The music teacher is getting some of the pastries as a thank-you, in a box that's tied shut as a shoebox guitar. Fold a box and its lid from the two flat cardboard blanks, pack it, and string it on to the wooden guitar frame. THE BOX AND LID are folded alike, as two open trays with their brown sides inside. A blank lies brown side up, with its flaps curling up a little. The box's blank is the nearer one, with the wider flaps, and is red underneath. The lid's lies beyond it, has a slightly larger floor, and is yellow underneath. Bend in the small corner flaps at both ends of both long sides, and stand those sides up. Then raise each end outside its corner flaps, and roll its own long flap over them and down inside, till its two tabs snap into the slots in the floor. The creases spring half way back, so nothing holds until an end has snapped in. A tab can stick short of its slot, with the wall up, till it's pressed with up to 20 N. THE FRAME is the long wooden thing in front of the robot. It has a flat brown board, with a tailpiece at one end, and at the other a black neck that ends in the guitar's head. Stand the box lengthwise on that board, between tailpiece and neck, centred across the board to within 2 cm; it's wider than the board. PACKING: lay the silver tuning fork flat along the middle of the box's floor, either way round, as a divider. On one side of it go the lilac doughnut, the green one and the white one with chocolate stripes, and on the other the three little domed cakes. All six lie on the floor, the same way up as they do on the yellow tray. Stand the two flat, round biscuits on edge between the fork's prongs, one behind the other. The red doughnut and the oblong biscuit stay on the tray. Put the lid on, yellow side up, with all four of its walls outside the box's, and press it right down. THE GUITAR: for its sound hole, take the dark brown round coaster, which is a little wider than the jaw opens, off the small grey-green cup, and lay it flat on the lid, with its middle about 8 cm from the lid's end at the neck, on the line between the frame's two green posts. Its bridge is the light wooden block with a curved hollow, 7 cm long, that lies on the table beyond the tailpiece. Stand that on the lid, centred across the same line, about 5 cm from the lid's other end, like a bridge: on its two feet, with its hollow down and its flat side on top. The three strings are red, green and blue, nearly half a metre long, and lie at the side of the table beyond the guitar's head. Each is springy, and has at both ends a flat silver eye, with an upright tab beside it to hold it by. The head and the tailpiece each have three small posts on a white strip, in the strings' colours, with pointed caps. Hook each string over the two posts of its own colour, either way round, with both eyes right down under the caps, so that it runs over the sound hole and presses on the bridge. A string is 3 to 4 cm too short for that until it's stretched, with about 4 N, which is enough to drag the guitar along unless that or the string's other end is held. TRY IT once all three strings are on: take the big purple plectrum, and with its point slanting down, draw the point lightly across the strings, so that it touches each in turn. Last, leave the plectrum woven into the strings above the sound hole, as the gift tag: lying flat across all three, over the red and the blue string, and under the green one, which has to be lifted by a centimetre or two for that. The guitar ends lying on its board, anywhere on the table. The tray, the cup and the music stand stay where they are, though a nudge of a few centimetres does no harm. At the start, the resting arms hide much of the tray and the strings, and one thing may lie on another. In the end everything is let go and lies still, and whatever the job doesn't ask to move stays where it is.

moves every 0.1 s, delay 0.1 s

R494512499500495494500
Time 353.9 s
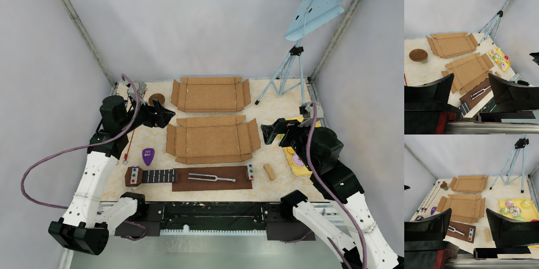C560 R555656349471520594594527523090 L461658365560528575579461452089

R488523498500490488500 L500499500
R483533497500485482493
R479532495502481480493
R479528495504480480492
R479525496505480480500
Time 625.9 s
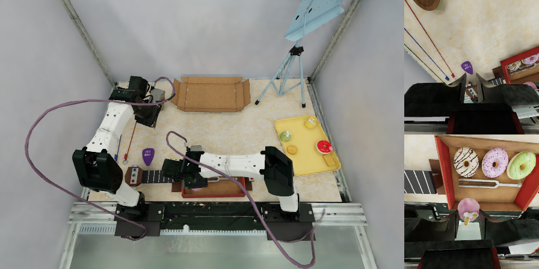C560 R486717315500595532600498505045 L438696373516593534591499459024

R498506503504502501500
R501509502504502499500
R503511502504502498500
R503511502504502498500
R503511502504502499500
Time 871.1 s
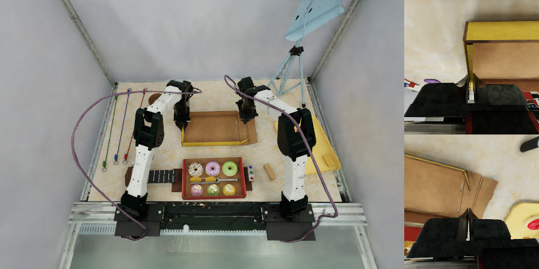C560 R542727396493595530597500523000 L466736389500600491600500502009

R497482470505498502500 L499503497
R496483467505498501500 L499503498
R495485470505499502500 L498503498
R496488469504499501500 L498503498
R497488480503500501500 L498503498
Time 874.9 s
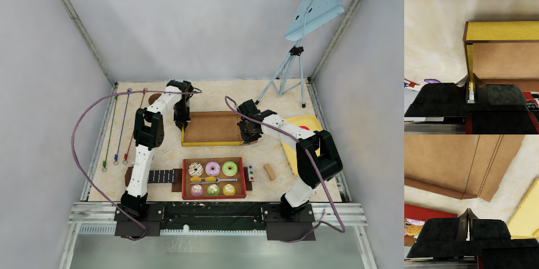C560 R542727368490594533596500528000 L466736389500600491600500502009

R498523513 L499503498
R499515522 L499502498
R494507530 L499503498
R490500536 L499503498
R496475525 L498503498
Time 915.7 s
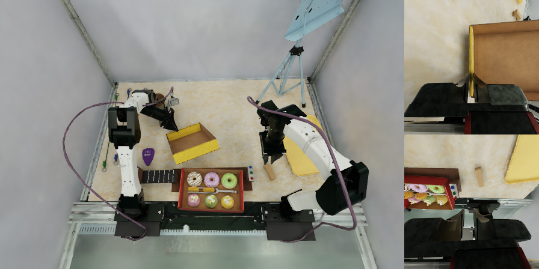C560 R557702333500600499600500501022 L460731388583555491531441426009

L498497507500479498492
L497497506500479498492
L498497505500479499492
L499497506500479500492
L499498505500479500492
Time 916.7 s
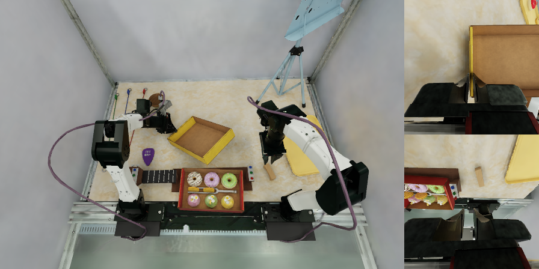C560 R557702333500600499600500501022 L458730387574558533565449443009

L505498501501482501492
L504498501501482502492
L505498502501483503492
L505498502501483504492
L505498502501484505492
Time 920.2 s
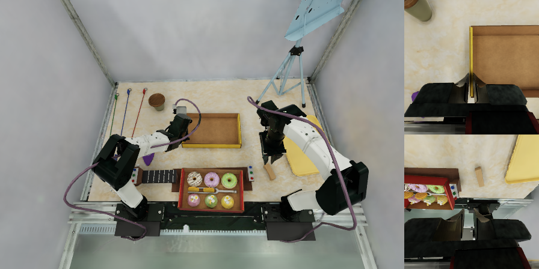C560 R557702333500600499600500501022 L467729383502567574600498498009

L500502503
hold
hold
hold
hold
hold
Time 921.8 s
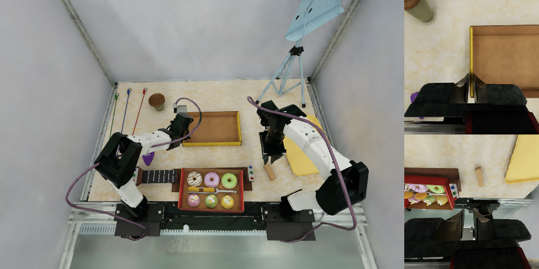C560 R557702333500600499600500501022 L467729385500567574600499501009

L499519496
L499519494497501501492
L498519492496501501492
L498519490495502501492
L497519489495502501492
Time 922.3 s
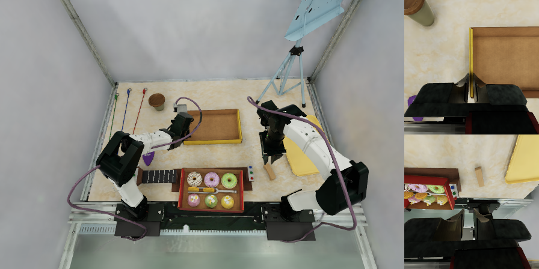C560 R557702333500600499600500501022 L467729387500564577600498502009

L497519489495502501492
L498519488495502501492
L498519488494502501492
L498519488494502501492
L498519488495502501492
L498519488494502501492
L498519488494502501492
L497519488495502501492
L498519488495502501492
L498519488494502501492
L498519488494502501492
L497519488494502501492
L500500500500500500492
hold
hold
hold
hold
hold
L500500500
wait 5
L500500500500500500514
L500500500500500500506
L500500500500500500505
hold
L501498501
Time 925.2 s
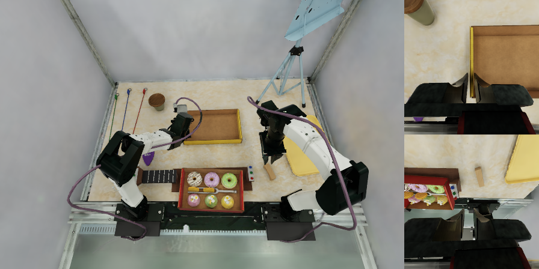C560 R557702333500600499600500501022 L467729387499565576600499502015

L502498501
L501498501
L501498501501500499514
L501498502501500499514
L501498501501500499510
L501498501
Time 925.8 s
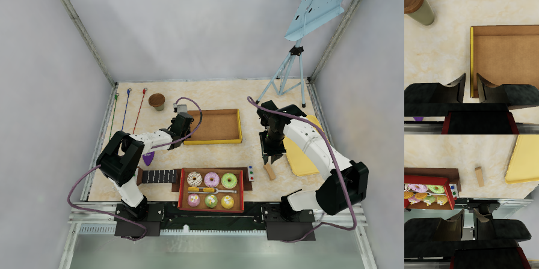C560 R557702333500600499600500501022 L467729387499565576600499502028

L501498501
L501498501
L501484500
L501469499
L501455498
L501443498
L500446485499500498500
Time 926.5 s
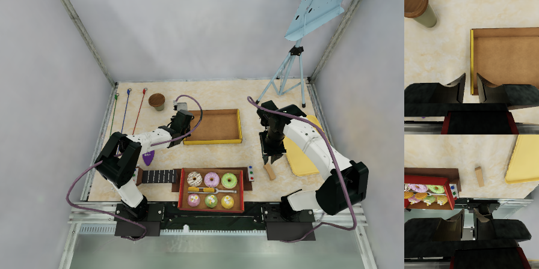C560 R557702333500600499600500501022 L467724387499565576600499502028

L498457470493500500500
L497477468491501501500
R490502491502501500500 L496490460487501502500
R481505483503501500500 L495498454485501501500
R481505482504502500500 L497500459486501501500
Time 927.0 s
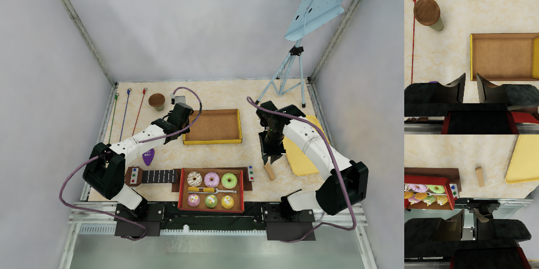C560 R556703332500600499600500502022 L468711381499569572600499502028

R479503480505504501505 L500496456486502499500
R477503481507507501505 L501494454485502498500
R479504483506506501500 L501494458487502498500
R477505482506507501500 L501494453485502498500
R477506482506509501500 L500495450484502498500
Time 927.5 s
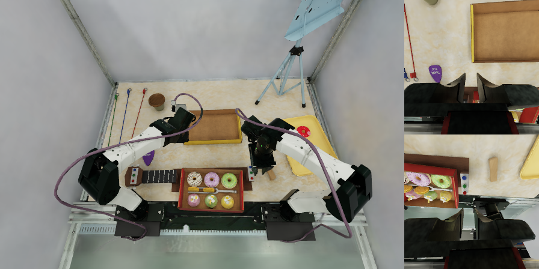C560 R547705322500600503600500504026 L467711367498580560600502501028

R478506484506508500500 L500496454485501498500
R476507482506508501500 L499496450484501498500
R475507483507509501500 L499496448483501498500
R478508485507509501500 L499496451484501498500
R484511491506508501500 L499495449483501498500
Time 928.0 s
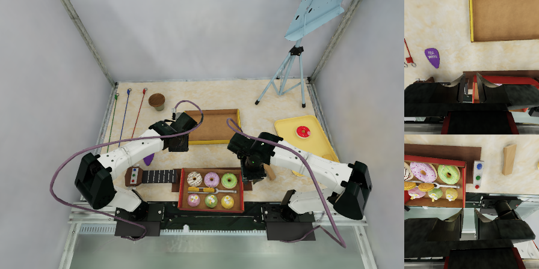C560 R537708313500600508600500503026 L468711352499589545600502499028

R491514498504509501500 L498495447482501498500
R494518502503507500500 L498495442481501498500
R495514502503505500500 L498495453484501498500
R496515503503503500500 L497497451484501499500
R497516504502502501500 L497499451483500499500
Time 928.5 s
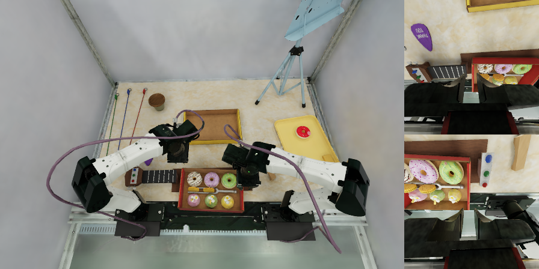C560 R534713311500599511600500497026 L469710336500596529600501496028

R499518505 L497501448483501500500
R499514504 L496500457485500499500
R499508505 L494506463489499500500
R499503505 L492512468492499500500
R500501504 L492516469494499501500
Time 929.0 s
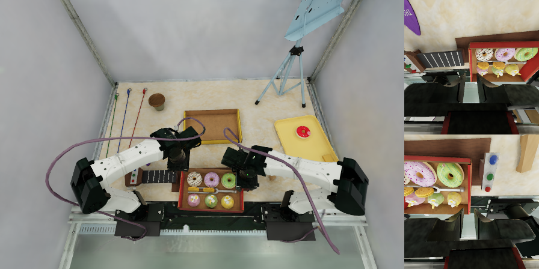C560 R533718311500599511600501497026 L470710325502598517600499495028

R501501504 L493513476495499501500
R502501503 L496511482496499500500
R502501503 L497510486497499499500
R502501503 L495512485497499499500
R502501503 L495511484497500499500
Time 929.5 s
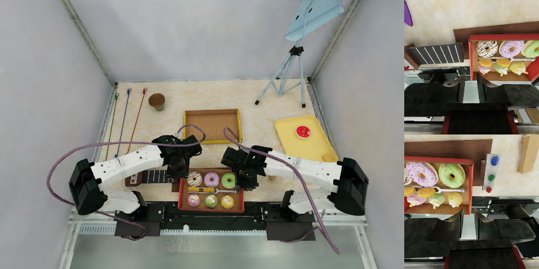C560 R533718311499599512600501497026 L469714319500599515600501496028

R502501503 L496510485497500499500
R502501503 L496510485497500499500
R502501502 L496510486497500500500
R502501502 L495508487497499500500
R502501501 L495505489497500500500
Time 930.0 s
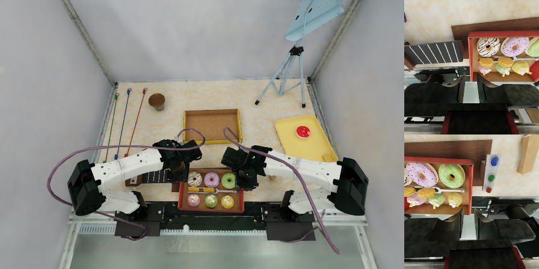C560 R533718311499599512600501497026 L469716317501599515600500495028

L494504491
L494504491497500500500
L494504491497500500500
L493504491497500500500
L493504491497500501500
L493504491497500501500
L493504491497500501500
L493504491497500501500
L493504491497500501500
L494504491497500501500
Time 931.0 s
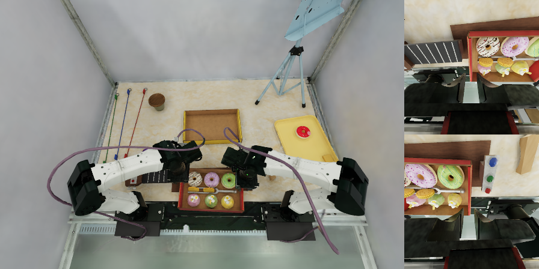C560 R533718311500599512600501496026 L469717317501599515600500496028

L496502493
L497501495
L497501496
L497501497
L497501497
L497501497
L497500497
L497500497
L498500497
L498500497
L497500498
L497500498
R500506502 L498507499
R500513503 L498514500
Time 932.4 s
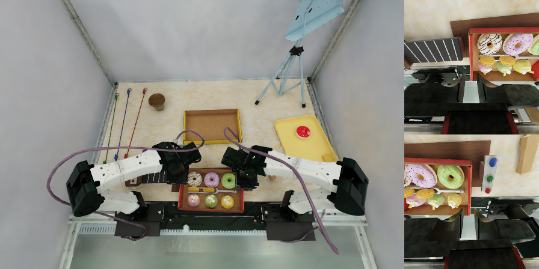C560 R533719311500599512600500496026 L469717315501599513600499496028

R500518504 L499520501
R498519504 L501521503
R496514504 L504515504
R496513503 L504514504500500499495
R496512503 L504513504500500499495
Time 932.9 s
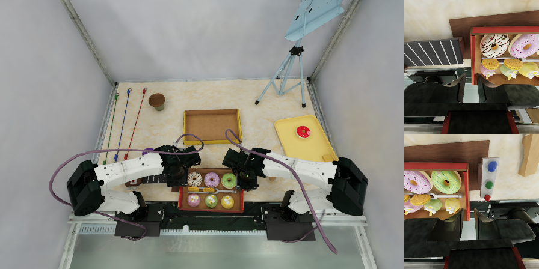C560 R534724312500599512600500494026 L468723314500599513600500496028

R497512502 L502514503
R497509501 L501511503
R497509501500497499496 L502511503
R498509501 L501511504
R499511501 L501513503
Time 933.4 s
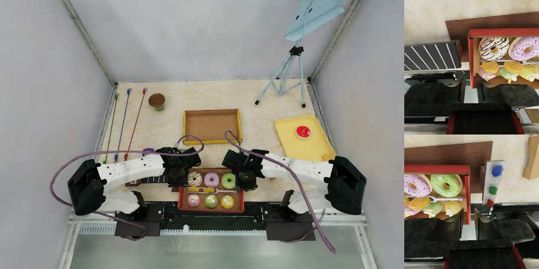C560 R534727313500599513600501494025 L469726315502599513600499496024

R500511501 L500512503
R499507501 L500509503
R498504501 L500506503
R499503501 L500504503
R499503500 L499504503
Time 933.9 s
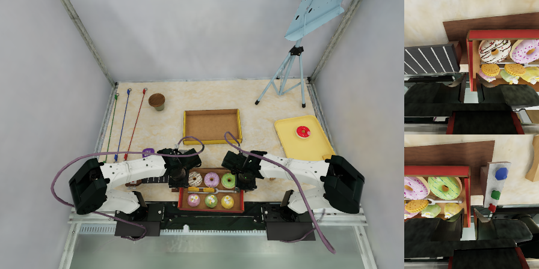C560 R534730313500599513600501494023 L469728315502599513600499496024

R500502500 L499504502
R500503500 L499504502
R500503500 L498504502
R500502500 L498504502
R501502500 L498504502
R501502500 L498504502
R500502500 L498504502
R500502500 L498504501
R500502500 L499503501
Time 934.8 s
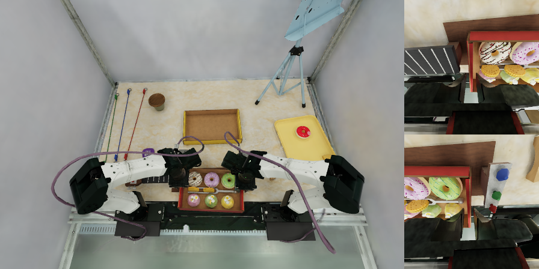C560 R533730313500599513600501494023 L469729315501599513600499497024

R500502500
R500502500
hold
hold
hold
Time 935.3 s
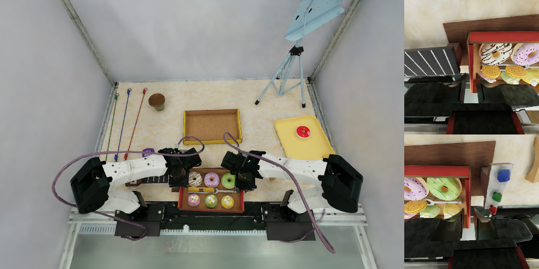C560 R534730313501599512600500495023 L469729315501599513600499496024

hold
hold
R499499500501500501492 L500499500500500500491
R499499500501501501492 L500499500500500500491
R500499501500501500488 L500500500500500500488
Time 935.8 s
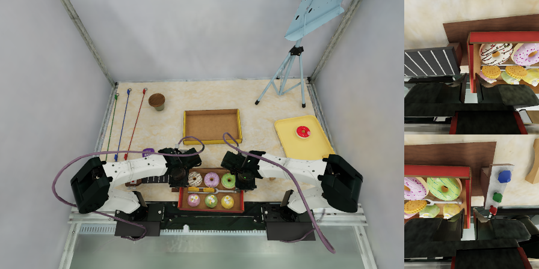C560 R534730313501599512600500496018 L469730315501599513600500496019

R500498501500501500493 L500499500500500500493
R500498500500501500487 L500500500500500500487
R499498500500500501491 L500500499500500500491
R499494501500500501492 L500496501500500500492
R499490503500501501492 L499492502500500500492
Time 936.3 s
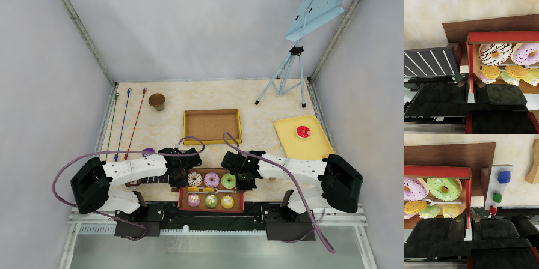C560 R534730313501599513600500496009 L469730315501599512600499496009

R499486505 L500489504
R498483507 L500485506
R499484512500499501492 L500486511500499501492
R499487516500498501492 L501487515500498501492
R499491519 L501491517499497501492
R499493519499497501492 L501493517498497501492
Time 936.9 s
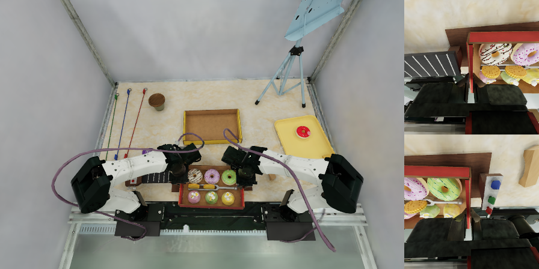C560 R534728317501599513600499496009 L469728319502599512600499497009

R498494519498496501492 L500494517498497501492
R498493518498496502492 L500494518498496501492
R498493518498495502492 L500495516499496501492
R498493517499495502492 L500497514499496501492
R497493512499496502492 L500497510500497501492
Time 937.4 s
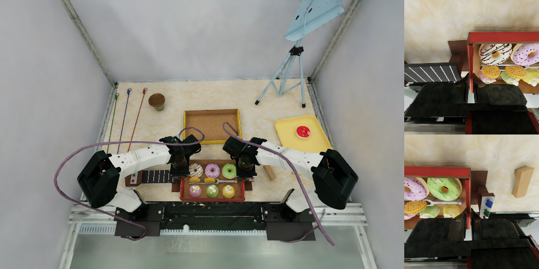C560 R535728325501599512600499499009 L470728325502599510600498499009

R496495510499496502492 L499498507
R496495509499497502492 L498498505
R496495508499497503492 L498499504
R496497506499498503492 L498501503
R496499504499498503492 L498502502
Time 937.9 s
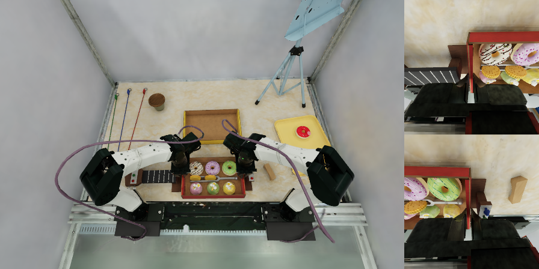C560 R535729328502599512600498501009 L470729327502599510600497502009

R495501503499499503492 L497502501
R494503503499499503492 L496500500
R495502501499499502492 L496500500
R495501500 L496500500
R496500500 L496500500
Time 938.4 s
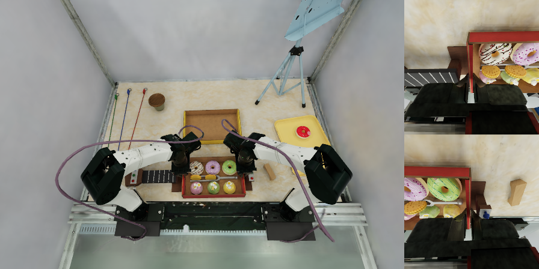C560 R536730329502599511600498502009 L471730328502600510600497502009

R496499500499499503492 L496500500
R496499500499499503492 L496500500
R496499500 L496500500
R496499499 L497500500
R496499499 L497500500
R496499499 L497500500
R496499499 L497500500
R496499499 L497500500
R496499499 L497500500
R496500499 L497500500
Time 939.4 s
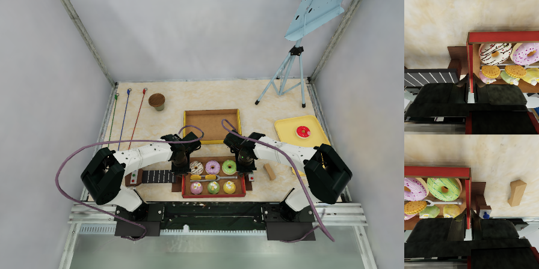C560 R536730330502599511600498503009 L471730328502600510600497503009

R496500499 L497500500
R497500499 L498500500
R497499499
R497500499
R497500499
R497500499
R497500499
R497499499
R498500499
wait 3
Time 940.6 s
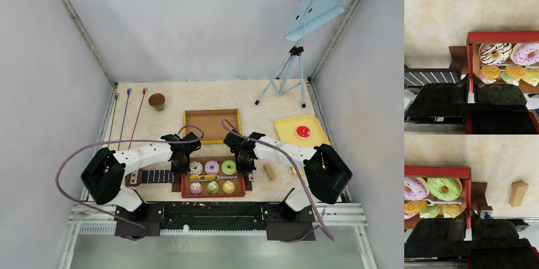C560 R535730330500599511600500503009 L470730328501600510600499503009

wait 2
R500500499500501500514 L500500501500500500514
R501500500
R501500500500501500507 L500500500500500500507
R504500501 L506499497499499497500
R504500500500501498495 L506499497499499496500
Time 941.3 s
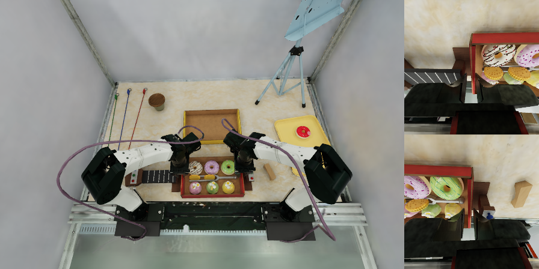C560 R534730329498599510600502503019 L468730328497599511600503501019

R505500500 L506499497499498496500
R505500500 L506499497498498496500
R505500500500501497500 L507499497498498496500
R505500501500501497500 L507499497498498496500
R505500501500501497500 L507499497498498496500
R505500500500501497500 L507499497498498496500
R505500500500501497500 L506499497498498496500
R505500500 L507499497498498496500
R505500500500501497500 L506499497498498496500
R505500500 L507499497498499496500
R504500501 L506499497498499496500
R504500501 L507499497498499496500
R504500501 L507499497498498496500
R503500502 L507499497498499496500
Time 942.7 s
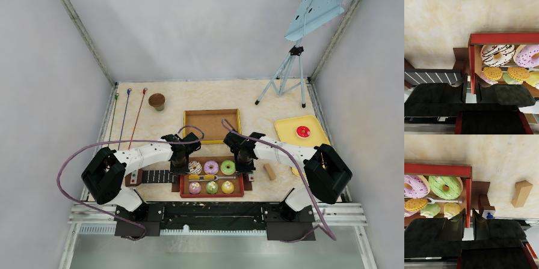C560 R534730329498600509600502503016 L468730328497599511600503501017

R503500502 L507499497498499496500
R503500502 L507499497498498496500
R503500502 L507499497498498496500
R503500502 L506499497498498496500
R502500502 L506499497498499496500
R501500502 L507499497498499496500
L507499496498499496500
L507499496498499496500
